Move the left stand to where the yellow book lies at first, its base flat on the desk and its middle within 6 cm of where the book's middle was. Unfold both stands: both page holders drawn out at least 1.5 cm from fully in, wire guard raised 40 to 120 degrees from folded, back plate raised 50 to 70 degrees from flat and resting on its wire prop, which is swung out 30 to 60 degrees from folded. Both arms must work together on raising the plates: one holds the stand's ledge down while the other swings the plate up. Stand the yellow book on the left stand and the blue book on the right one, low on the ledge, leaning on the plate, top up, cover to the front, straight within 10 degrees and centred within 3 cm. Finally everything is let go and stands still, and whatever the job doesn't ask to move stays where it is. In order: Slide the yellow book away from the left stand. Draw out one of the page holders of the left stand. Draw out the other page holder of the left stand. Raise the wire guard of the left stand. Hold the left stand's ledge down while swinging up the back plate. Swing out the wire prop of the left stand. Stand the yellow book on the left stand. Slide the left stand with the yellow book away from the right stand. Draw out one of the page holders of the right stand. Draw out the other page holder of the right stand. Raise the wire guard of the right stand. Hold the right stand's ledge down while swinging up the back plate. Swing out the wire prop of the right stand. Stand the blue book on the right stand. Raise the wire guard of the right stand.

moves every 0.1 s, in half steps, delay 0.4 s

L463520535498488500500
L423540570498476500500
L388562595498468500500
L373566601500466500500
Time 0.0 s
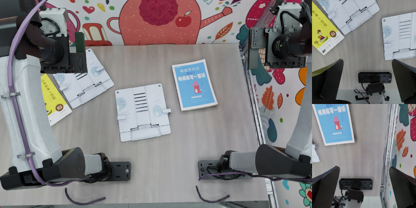C570 R576624322499588548600500502087 L438624319499589546600501501087

L368564588506466501500
L365560580508466503500
L361562567510464503500
L358566559508464503500
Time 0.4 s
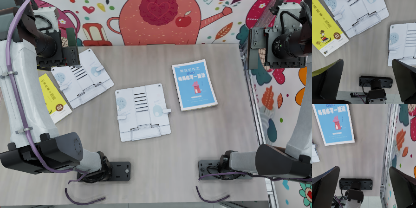C570 R576624322499588548600500502087 L424635330494591540599500514087

L356572546508464503500
L354576536505466505500
L354578522505466505500
L355582514505466507500
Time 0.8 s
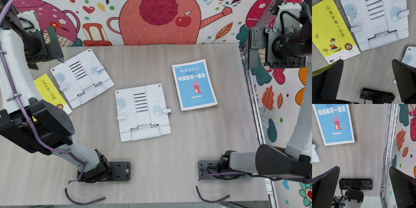C570 R576624322499588548600500502087 L403649339489592537595499532087

L368576504505468507500
L381568499505472507500
L398558496505476507500
L406552495505478505500
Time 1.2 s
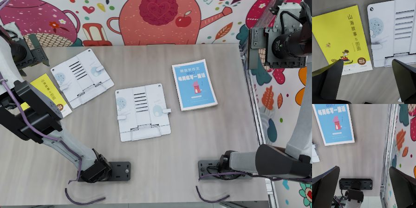C570 R576624322499588548600500502087 L381665341483593533588498548087

L434530499505484505500
L459510504503490505500
L479494509503494505500
L484490510503496505500
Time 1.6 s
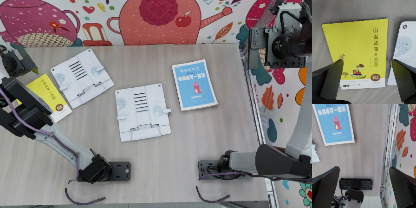C570 R576624322499588548600500502087 L365678339479593531581499559087

L489496507
L491498505
L492498503
L493500503
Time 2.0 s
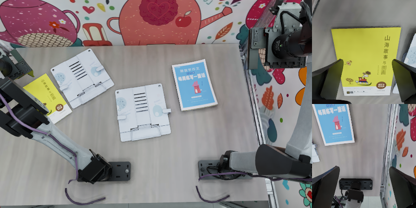C570 R576624322499588548600500502087 L361679339477592531579499562087

hold
hold
hold
hold
